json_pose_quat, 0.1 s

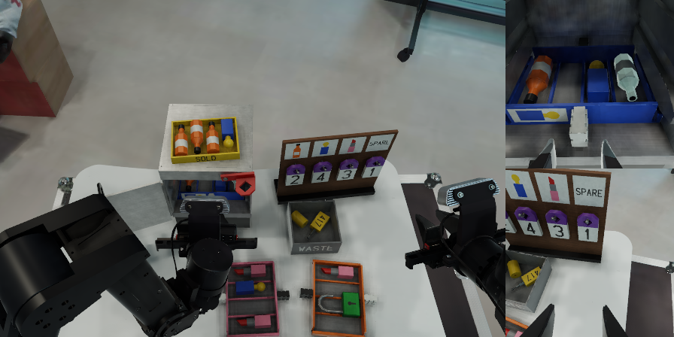R 272 -301 202, 84 18 -51, 21 -98 0, 31. L 355 50 95, 95 -4 -31, -4 -100 0, 30. Camera -28 -5 780, 57 -3 -82, -4 -100 1
{"right": {"position": [0.272, -0.301, 0.202], "rotation": [0.052, -0.863, -0.092, -0.495], "gripper": 0.031}, "left": {"position": [0.355, 0.050, 0.095], "rotation": [0.014, 0.810, -0.016, 0.587], "gripper": 0.030}}

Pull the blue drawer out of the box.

{"right": {"position": [0.272, -0.302, 0.202], "rotation": [0.051, -0.863, -0.091, -0.495], "gripper": 0.030}, "left": {"position": [0.376, 0.048, 0.089], "rotation": [0.017, 0.808, -0.023, 0.588]}}
